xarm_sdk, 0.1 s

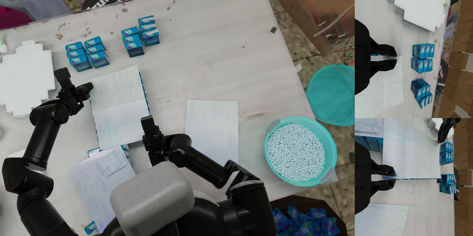R 372 -4 133, 55 2 -83, 2 -100 -1, 9. L 648 239 128, 58 -14 -80, -1 -99 17, 9. Camera 141 -68 1335, 20 -5 -98, -25 -97 0
right.set_servo_cartesian([372.3, -4.0, 132.5, -179.4, -33.6, 0.6])
right.set_gripper_position(80)
left.set_servo_cartesian([648.2, 239.1, 127.5, 168.4, -34.9, 6.2])
left.set_gripper_position(79)

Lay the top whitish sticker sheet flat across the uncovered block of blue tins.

right.set_servo_cartesian([373.1, -4.4, 127.2, -179.9, -33.8, 0.9])
right.set_gripper_position(0)
left.set_servo_cartesian([648.3, 240.1, 121.6, 168.6, -34.8, 5.9])
left.set_gripper_position(0)
